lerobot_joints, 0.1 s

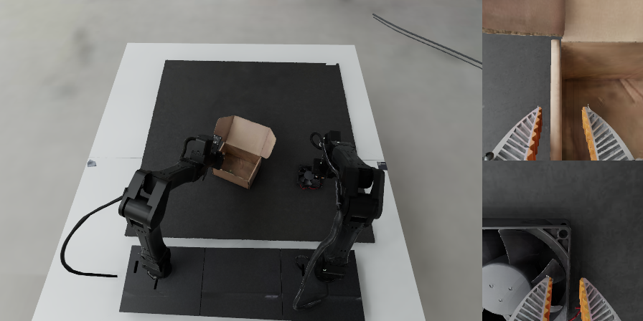R joints -3 116 75 -46 1 4, 378 -320 37, 7 -1 -100, -18 -98 0, 20. L joints -20 109 59 5 3 2, 450 107 82, 64 -30 -71, -41 -91 2, 27. Camera -80 -14 1024, 47 3 -88, 2 -100 -2
{"right_j1.pos": -2.7, "right_j2.pos": 115.6, "right_j3.pos": 75.3, "right_j4.pos": -46.0, "right_j5.pos": 0.8, "right_j6.pos": 4.5, "right_grip.pos": 22, "left_j1.pos": -20.2, "left_j2.pos": 108.6, "left_j3.pos": 59.4, "left_j4.pos": 4.7, "left_j5.pos": 3.1, "left_j6.pos": 1.8, "left_grip.pos": 30}

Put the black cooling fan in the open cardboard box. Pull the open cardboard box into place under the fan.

{"right_j1.pos": -2.8, "right_j2.pos": 116.0, "right_j3.pos": 73.8, "right_j4.pos": -44.7, "right_j5.pos": 0.7, "right_j6.pos": 4.5, "right_grip.pos": 21, "left_j1.pos": -20.4, "left_j2.pos": 110.6, "left_j3.pos": 59.4, "left_j4.pos": 9.0, "left_j5.pos": 1.7, "left_j6.pos": 1.6, "left_grip.pos": 16}
